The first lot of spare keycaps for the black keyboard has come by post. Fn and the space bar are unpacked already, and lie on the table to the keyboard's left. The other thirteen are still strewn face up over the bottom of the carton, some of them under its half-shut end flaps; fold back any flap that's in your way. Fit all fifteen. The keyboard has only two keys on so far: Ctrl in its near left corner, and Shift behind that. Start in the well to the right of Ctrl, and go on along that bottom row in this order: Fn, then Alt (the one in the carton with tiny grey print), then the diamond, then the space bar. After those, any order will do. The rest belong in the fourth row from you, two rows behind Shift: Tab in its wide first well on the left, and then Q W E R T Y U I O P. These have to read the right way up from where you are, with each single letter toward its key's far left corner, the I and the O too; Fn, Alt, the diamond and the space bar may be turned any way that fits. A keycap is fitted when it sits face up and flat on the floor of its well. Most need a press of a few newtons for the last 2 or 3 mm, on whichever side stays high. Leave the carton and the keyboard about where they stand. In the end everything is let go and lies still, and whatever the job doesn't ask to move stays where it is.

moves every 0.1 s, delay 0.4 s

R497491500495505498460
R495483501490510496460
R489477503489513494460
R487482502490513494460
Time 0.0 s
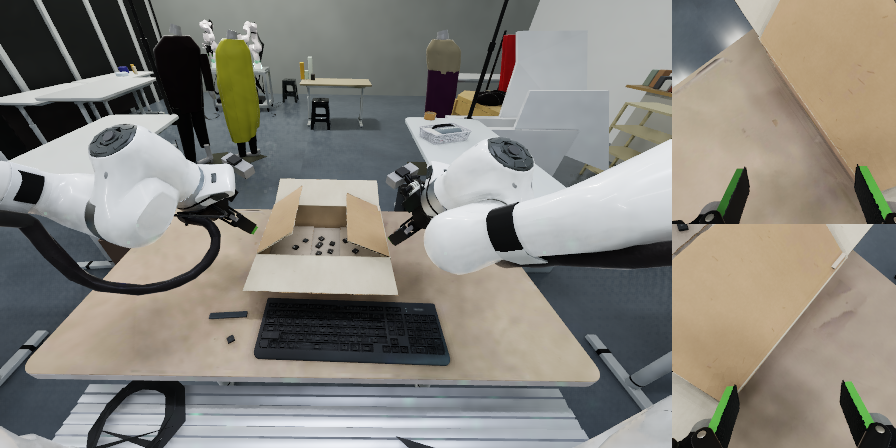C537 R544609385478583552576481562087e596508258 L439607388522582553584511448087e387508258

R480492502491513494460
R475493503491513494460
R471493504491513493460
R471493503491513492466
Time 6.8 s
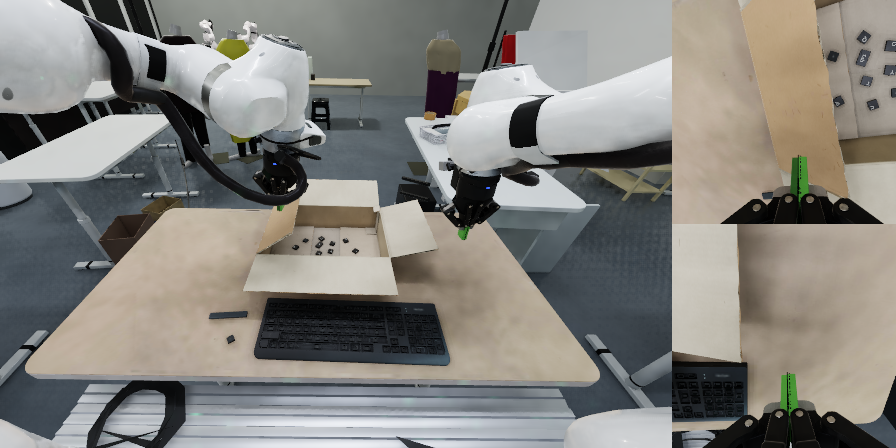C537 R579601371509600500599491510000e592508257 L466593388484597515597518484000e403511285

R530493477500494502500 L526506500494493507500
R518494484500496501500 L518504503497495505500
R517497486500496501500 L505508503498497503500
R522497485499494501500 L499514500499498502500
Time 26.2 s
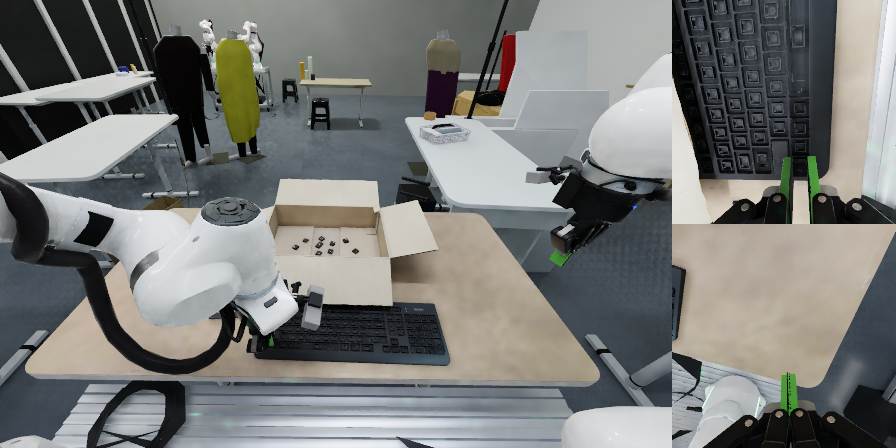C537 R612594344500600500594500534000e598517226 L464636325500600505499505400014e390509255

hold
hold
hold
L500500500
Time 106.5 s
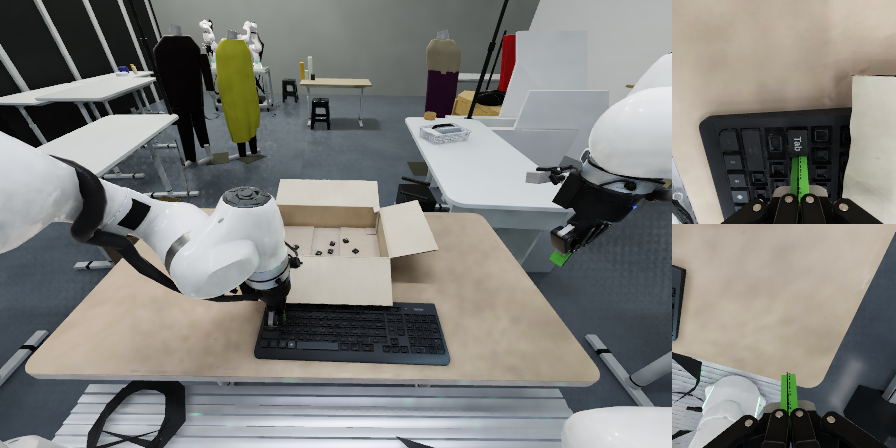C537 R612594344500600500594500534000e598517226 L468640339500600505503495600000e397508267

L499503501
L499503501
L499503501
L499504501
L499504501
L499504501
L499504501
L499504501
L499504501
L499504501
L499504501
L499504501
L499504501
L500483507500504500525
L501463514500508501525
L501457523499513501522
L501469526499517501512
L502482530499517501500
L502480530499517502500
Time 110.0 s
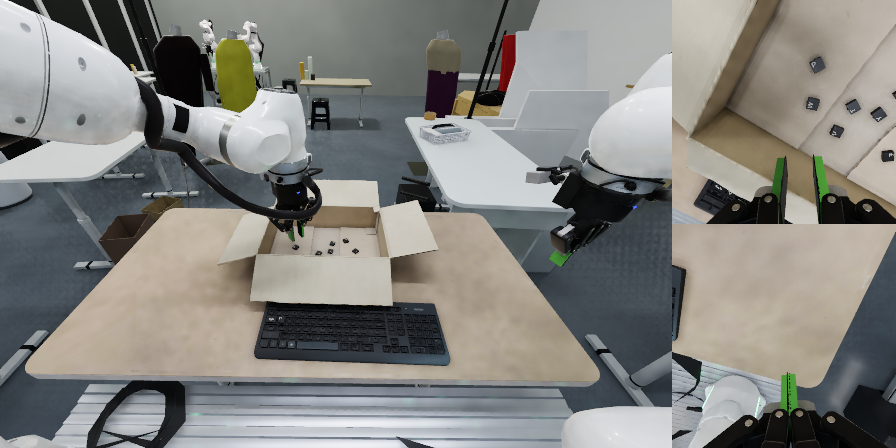C537 R612594344500600500594500534000e598517226 L474616385500600500584500555025e406514292

L501515504500503500500
L501517503501503500500
L499514502
L499509502500501500500
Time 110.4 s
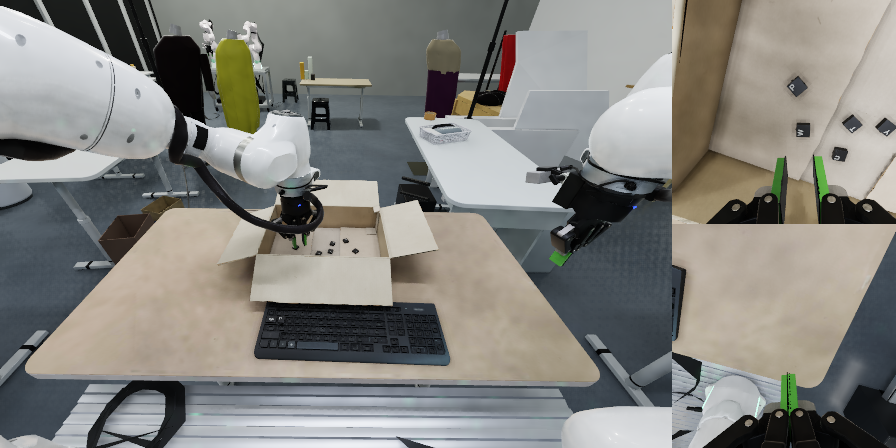C537 R612594344500600500594500534000e598517226 L475626390500600500592500538025e410518299

L499507502500502500500
L500508502
L501508502
L500507502
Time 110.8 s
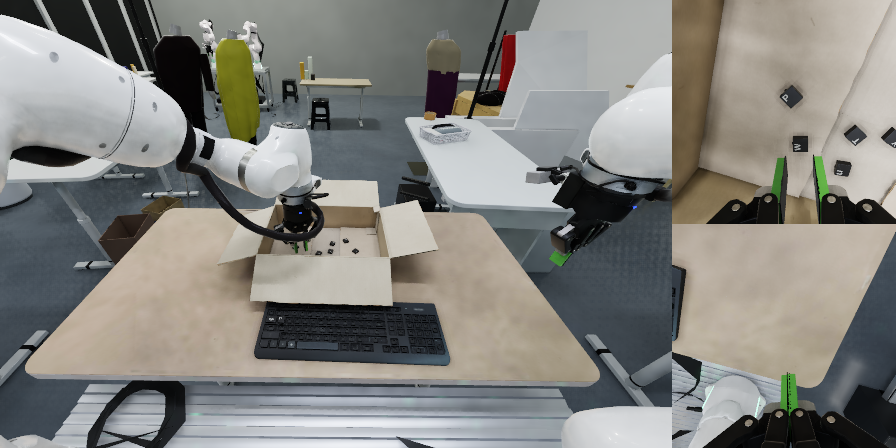C537 R612594344500600500594500534000e598517226 L475632391500600500594500535025e411519302

L500507502500501500500
L500504501
L500502501
hold
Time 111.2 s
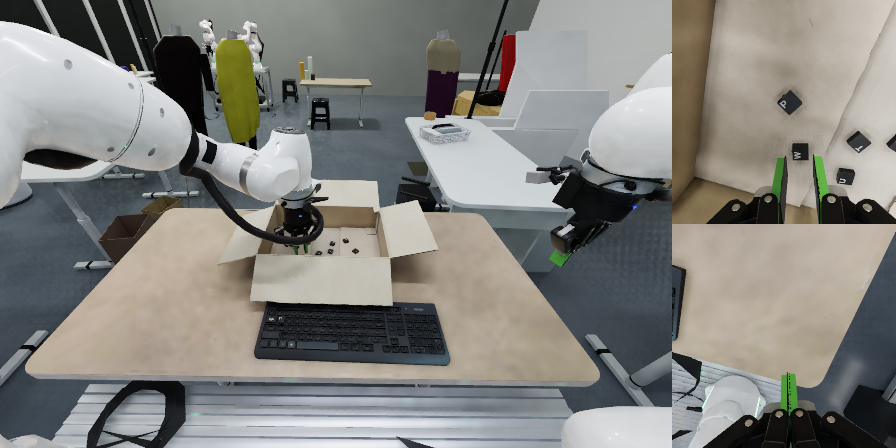C537 R612594344500600500594500534000e598517226 L475635391500600499594500534025e412520303

hold
hold
L500503501
L500506501
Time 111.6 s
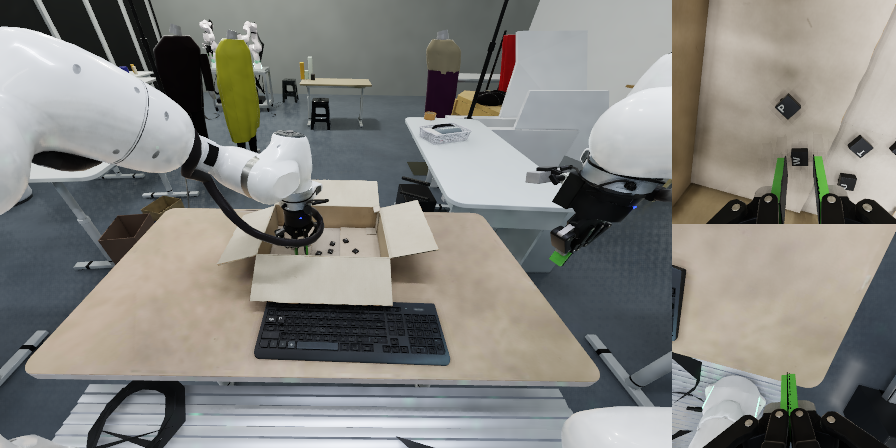C537 R612594344500600500594500534000e598517226 L475637392500600499594500533025e412521304

L500508500
L499508500501501500500
L499507500
L500506500
L500503500
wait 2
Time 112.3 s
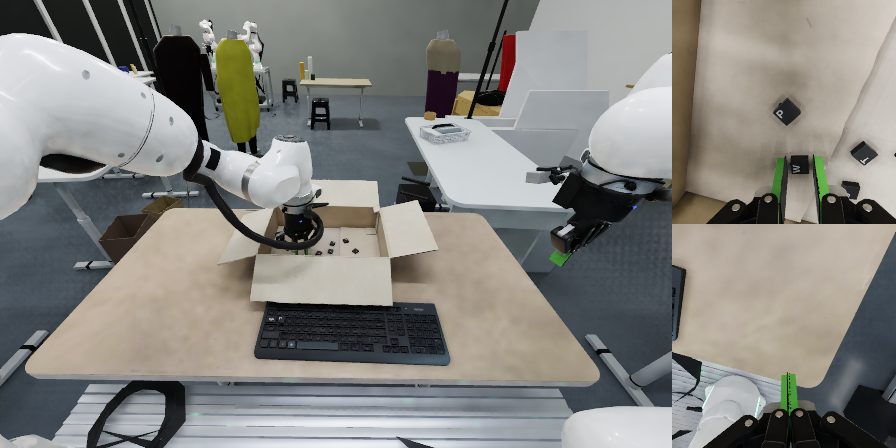C537 R612594344500600500594500534000e598517226 L475640392500600500595500532025e413521305

hold
L500500501500500500475
L500500500500500500475
L500500500500500500478
L500500500500500500486
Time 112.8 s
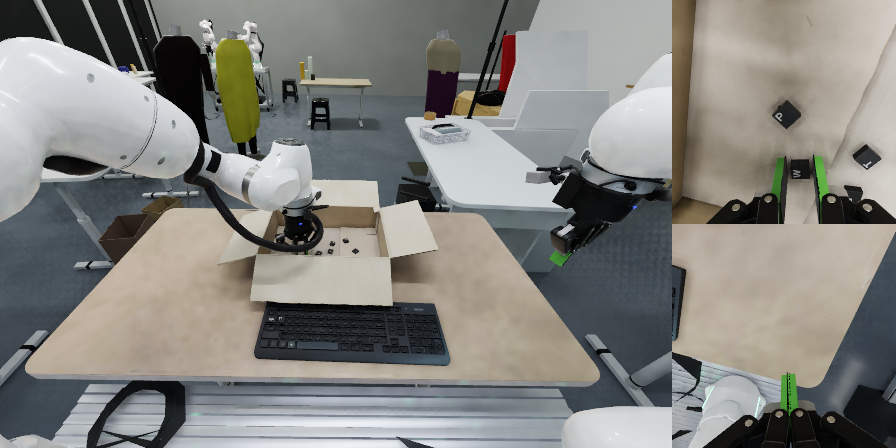C537 R612594344500600500594500534000e598517226 L475641392500600500595500532025e413522305

L499500500500500500486
L499500500500500500486
L500476499500502500490
L500453498500504500490
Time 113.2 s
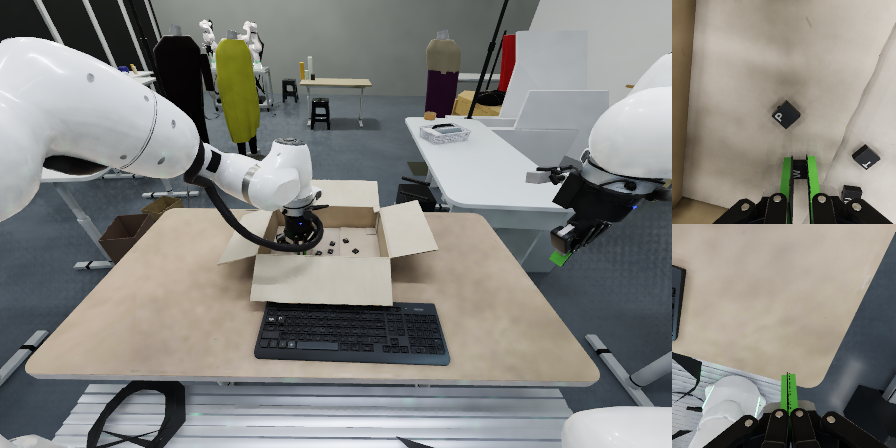C537 R612594344500600500594500534000e598517226 L475641392500600500595500532014e413521304

L499448493500511500490
L499465490499516500490
L501483489499517500490
L500481490500518500490
L499476489500518500490
L498477489500518500490
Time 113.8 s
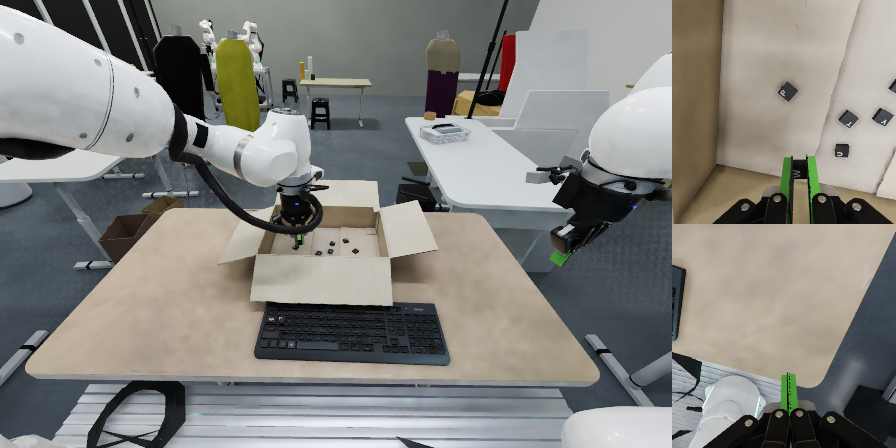C537 R612594344500600500594500534000e598517226 L475624390500600501598500520014e409517298

L499485487500518500490
L499489483500518500490
L499496478500518500490
L499498476500518500490
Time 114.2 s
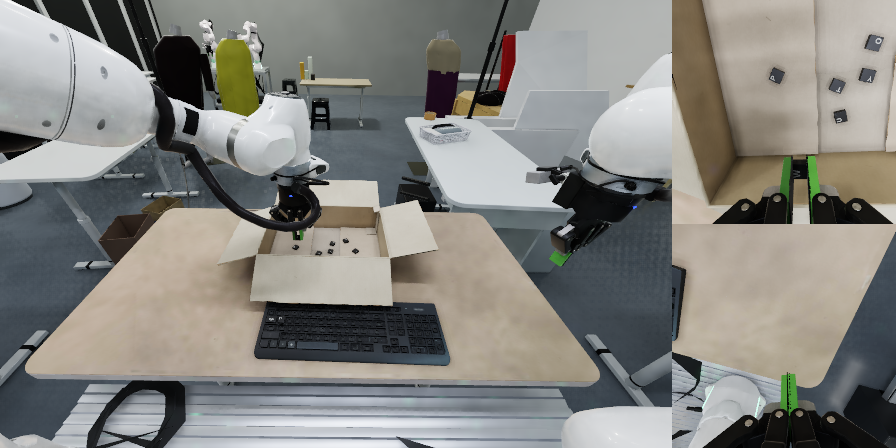C537 R612594344500600500594500534000e598517226 L475615386500600501600500493014e407514293

L500501475500518500490
L500501476501517499490
L500501476501517499490
L500503476500518500490
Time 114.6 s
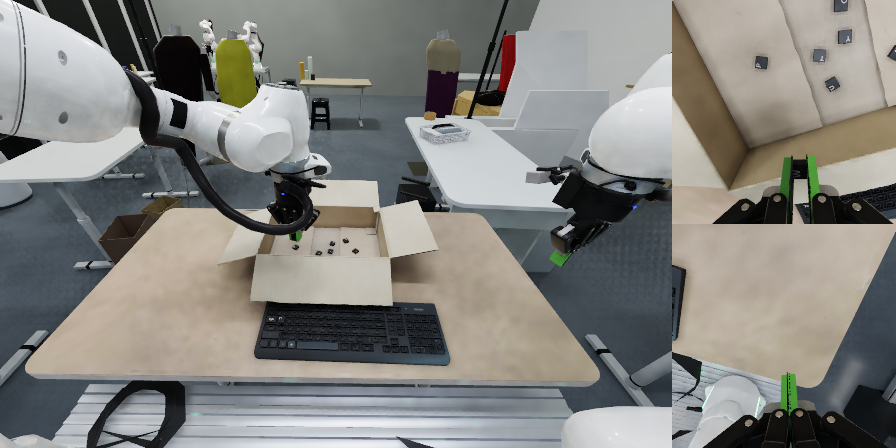C537 R612594344500600500594500534000e598517226 L474611379499600502594501465014e405512287

L501507478500518500490
L501511480500518500490
L499514480500518499490
L500513480500517500490
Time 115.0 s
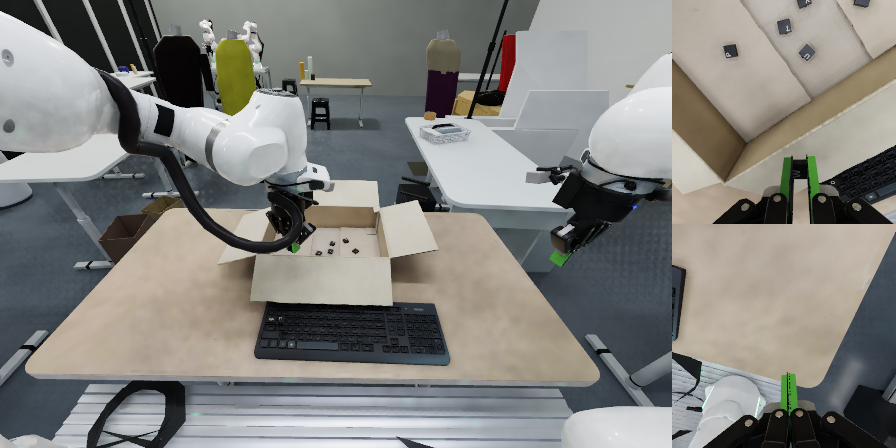C537 R612594344500600500594500534000e598517226 L474612369499600503581502441014e402510280

L500513481501517500490
L500513481501518500490
L500513481501518500490
L500513480500518500490
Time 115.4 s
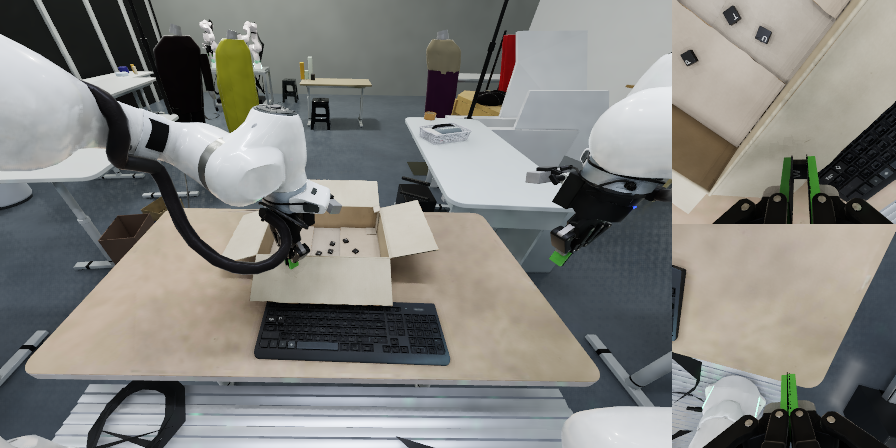C537 R612594344500600500594500534000e598517226 L474616360499600503562503421014e400509275

L500513480500518500490
L500514481500518500490
L500513481501517500490
L501513480500517500490
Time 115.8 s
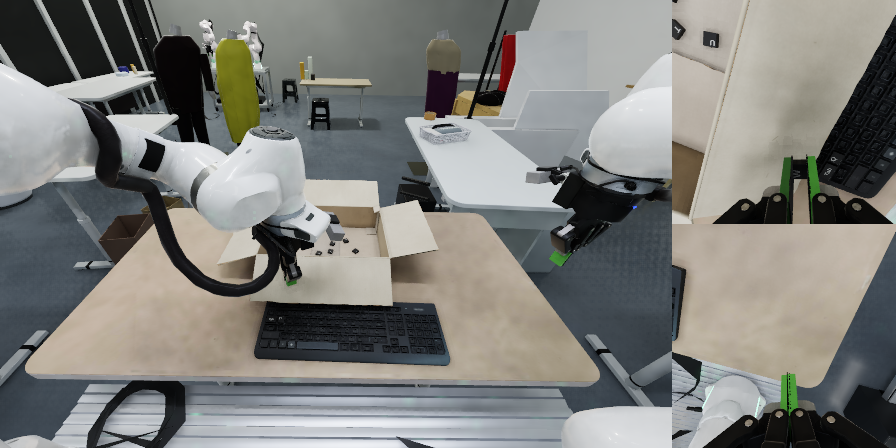C537 R612594344500600500594500534000e598517226 L474622352499600504538504408014e398509271

L500508488500510500490
L500509495500504499490
L500511498500504499490
L500515496500504500490
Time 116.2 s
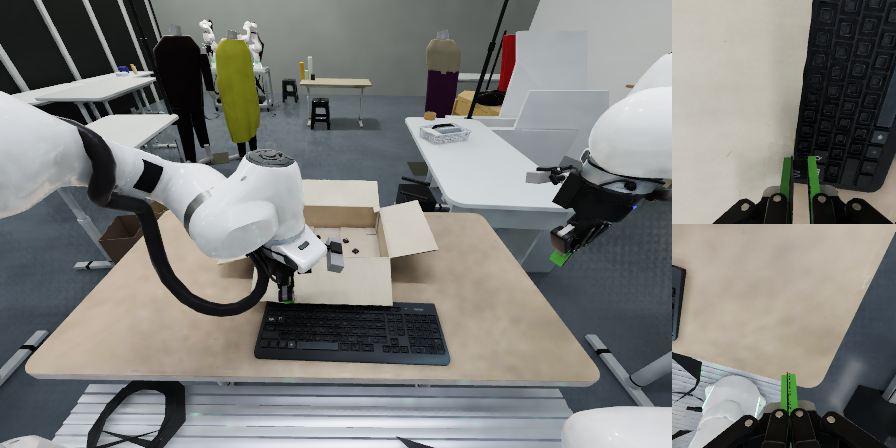C537 R612594344500600500594500534000e598517226 L473628344499600505511505401014e397508269

L501512497
L502508498500502500490
L501507498
L501507498500502499490
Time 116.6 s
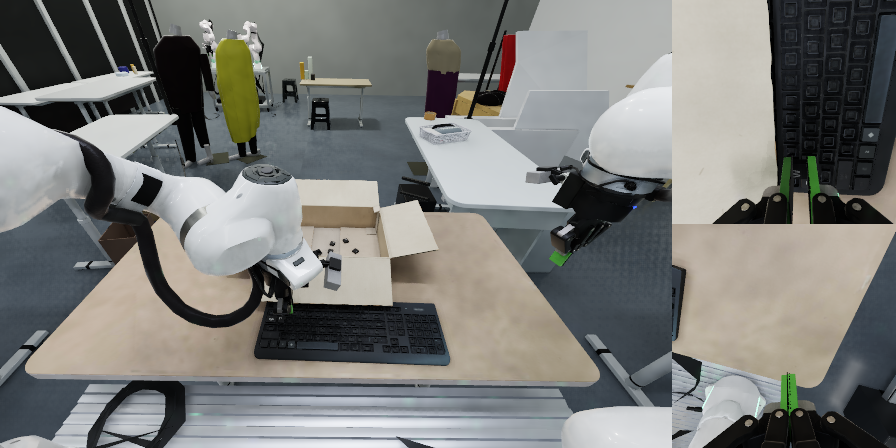C537 R612594344500600500594500534000e598517226 L473632341500600505502505400014e397508268

L501507498500502499490
L500507498500502500490
L501505499
L501502500
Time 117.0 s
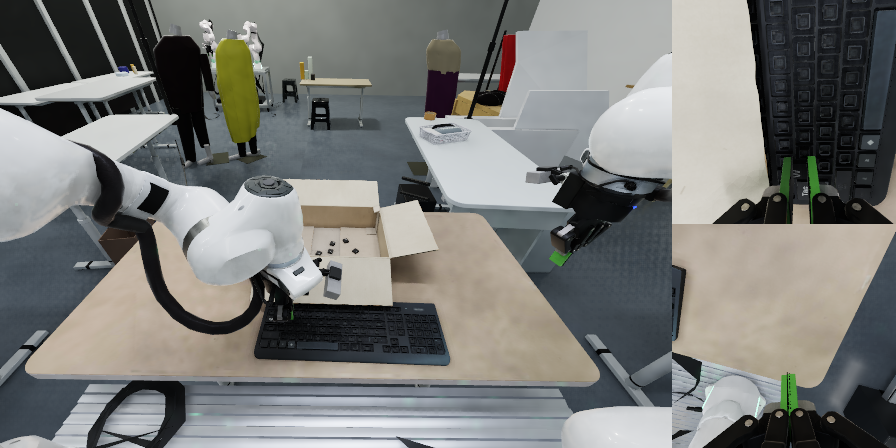C537 R612594344500600500594500534000e598517226 L473636340500600505499505400014e399508270

hold
hold
hold
L501501500
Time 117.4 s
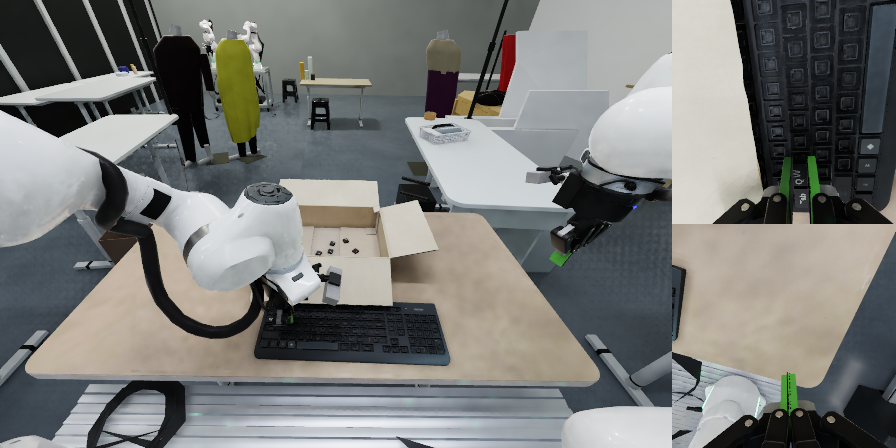C537 R612594344500600500594500534000e598517226 L473638339500600505497505400014e399509271

L501502500
L500503500
L500504501
L500504501
L500505501
L499503501
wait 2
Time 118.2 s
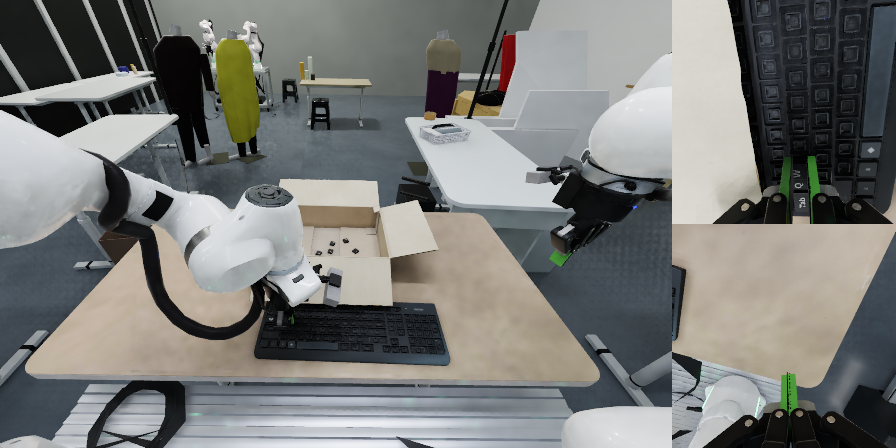C537 R612594344500600500594500534000e598517226 L473639339500600505497505400014e400509271

hold
L500499501500501500514
L500498500500500500508
L500495500500500500508
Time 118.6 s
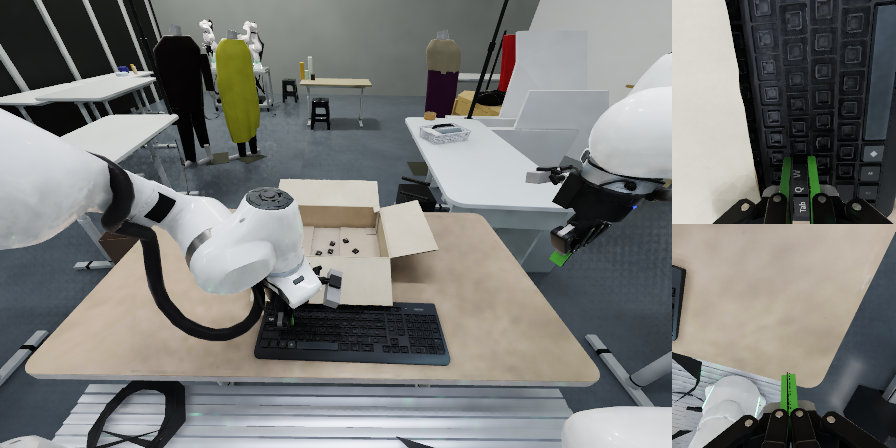C537 R612594344500600500594500534000e598517226 L473640339500600505497505400014e400509272

L500492500
L499494499
L500498499
hold
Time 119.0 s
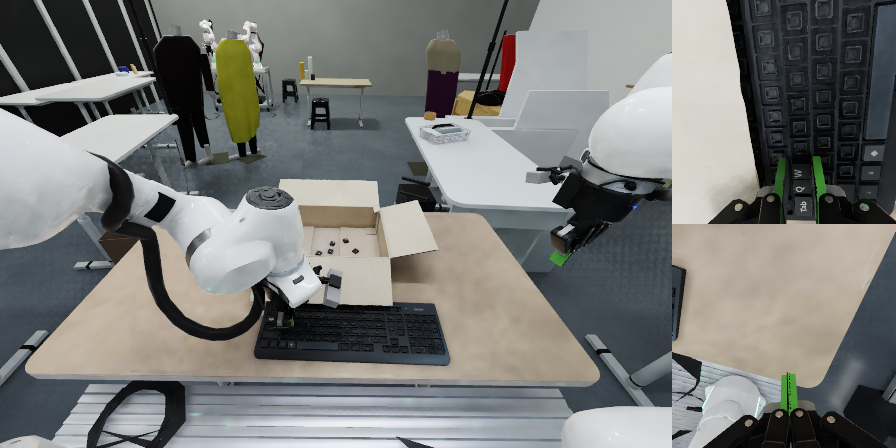C537 R612594344500600500594500534000e598517226 L473640339500600505497505400022e400509272

hold
L500501499500500500478
L499501499500500500478
L499503499500500500481
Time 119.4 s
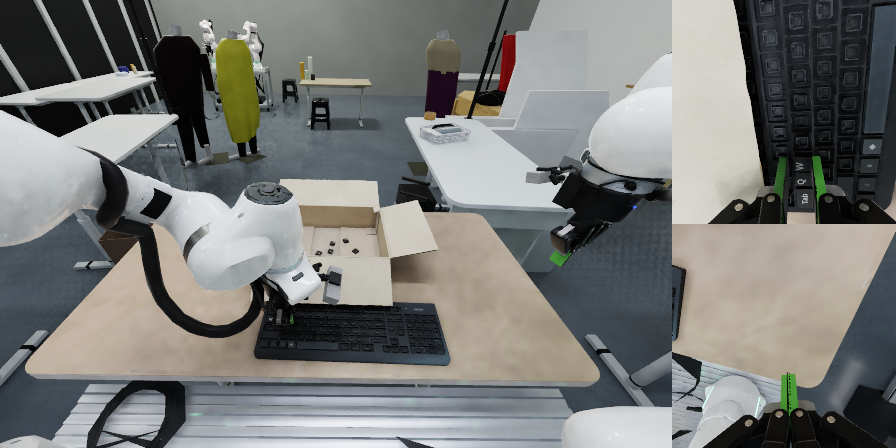C537 R612594344500600500594500534000e598517226 L473638340500600506497506400022e399509271

L500505500500500499492
L501506500
L500507500
L500504500
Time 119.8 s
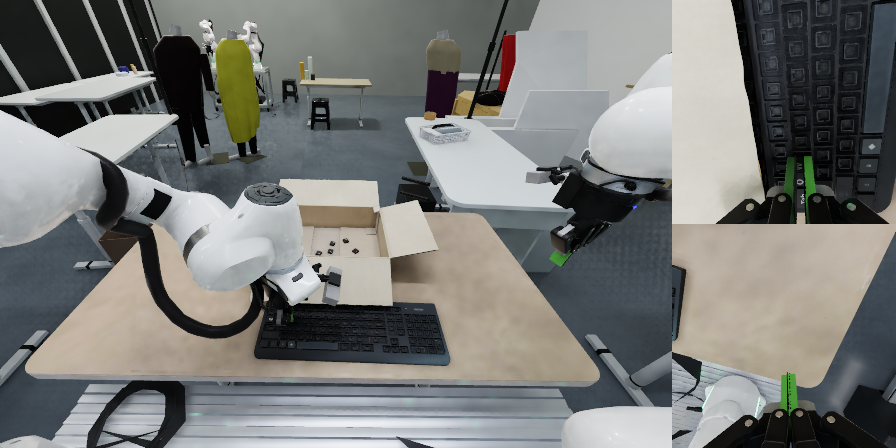C537 R612594344500600500594500534000e598517226 L473638339500600506497506400004e399509271

L500502500
L500502500
L500502500
L500502500
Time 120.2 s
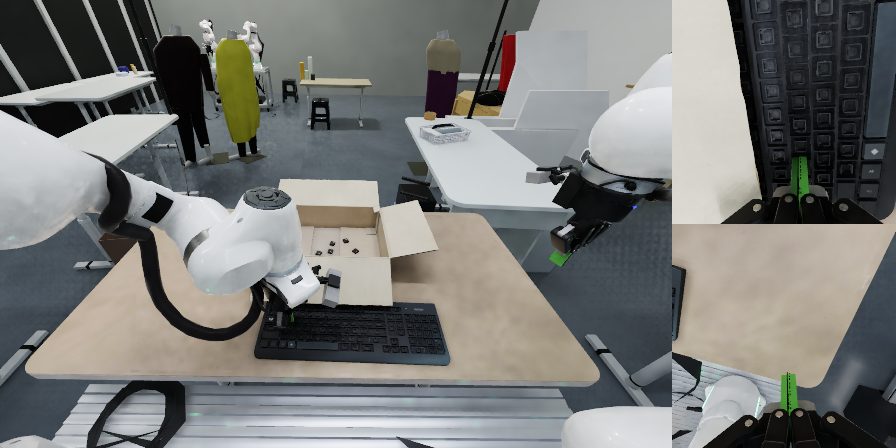C537 R612594344500600500594500534000e598517226 L473640339500600506497506400000e400509272

L500502500
L500502500
L500502500
L503484504500495500525
L506465508500490500525
L509464513499485500522
L510479514499482500512
L511493516499482499500
L512490516499482500500
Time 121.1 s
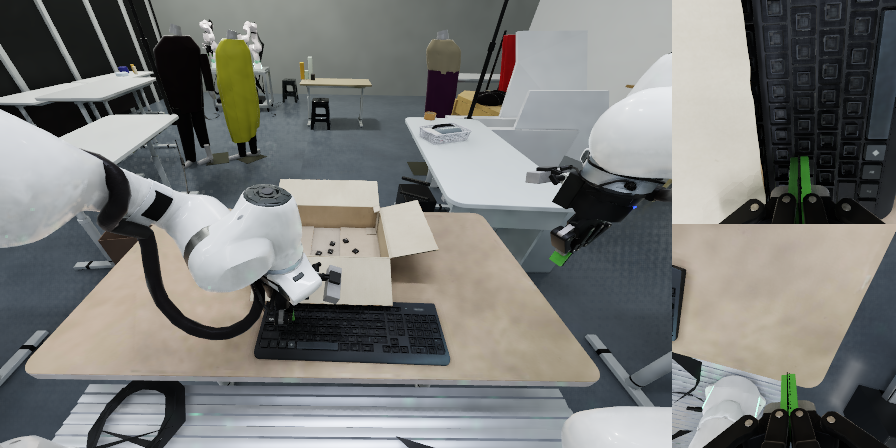C537 R612594344500600500594500534000e598517226 L474636341501600506502506400008e400509272

L511484516499482500500
L511486516499482500500
L511489516500482500500
L511488515500482500500
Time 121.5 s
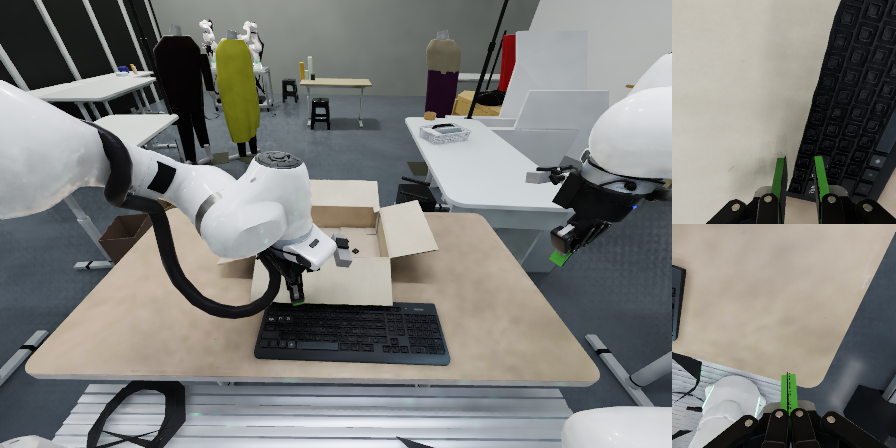C537 R612594344500600500594500534000e598517226 L478627347501600505529504404025e400509272

L512487515500482500500
L511487516499481500500
L511488517499481500500
L512487516499482500500
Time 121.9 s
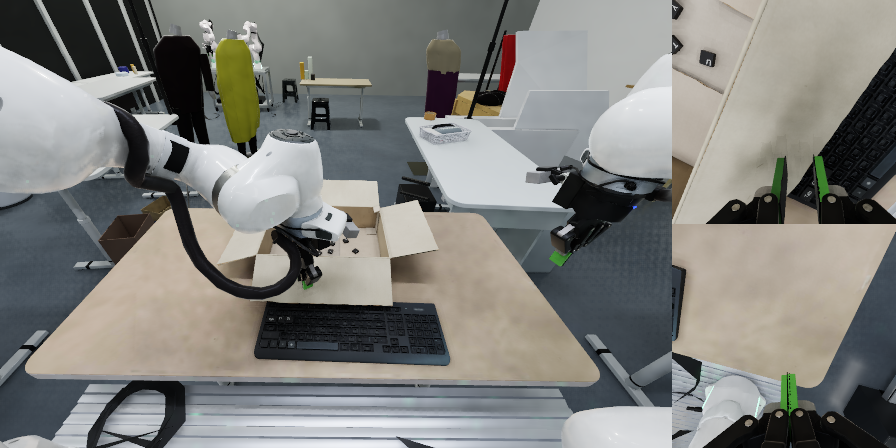C537 R612594344500600500594500534000e598517226 L483622354501600504554503416025e403510277

L511487516499482501500
L511487516499482501500
L511490518500482500500
L512493518500482500500
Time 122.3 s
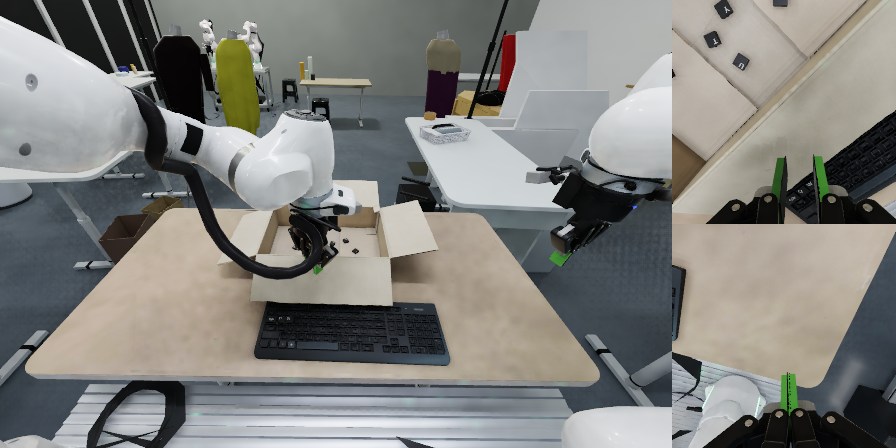C537 R612594344500600500594500534000e598517226 L488616360501600503576501435025e405511282

L512497518500482500500
L514498519499482500500
L514499519499481500500
L513499519499481501500
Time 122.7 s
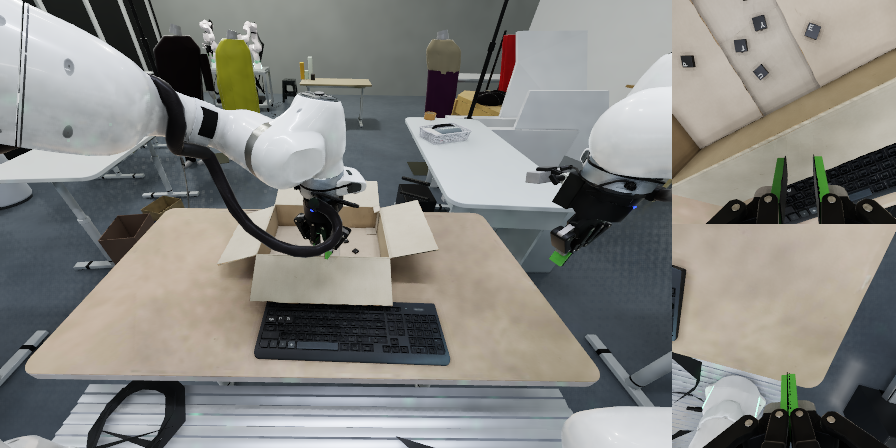C537 R612594344500600500594500534000e598517226 L493612367501600503591500459025e409513287

L513499519500482501500
L514499519500482501500
L513501518500482500500
L512504517499482500500
